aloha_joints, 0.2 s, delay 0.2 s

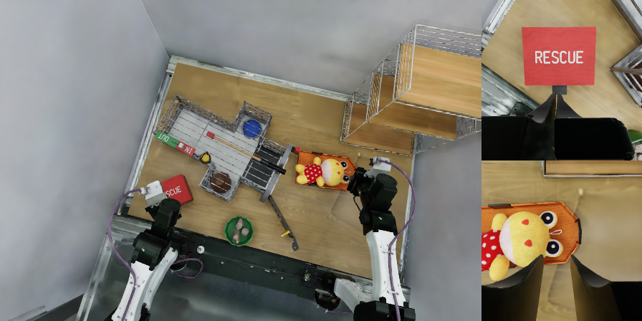R joints 2 83 61 -20 0 0, 395 -293 145, 73 2 -68, 3 -100 1, 33. L joints -8 34 46 -68 -28 -35, 142 348 155, 54 40 -74, 59 -81 0, 0. Camera 172 93 1117, 19 4 -98, 23 -97 0
[-0.144, 0.600, 0.803, -1.192, -0.487, -0.613, 0.00, 0.040, 1.455, 1.065, -0.355, 0.006, -0.008, 0.41]

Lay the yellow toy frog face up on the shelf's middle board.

[-0.144, 0.600, 0.803, -1.192, -0.487, -0.613, 0.00, 0.264, 1.119, 0.739, -0.116, 0.216, 0.136, 0.47]
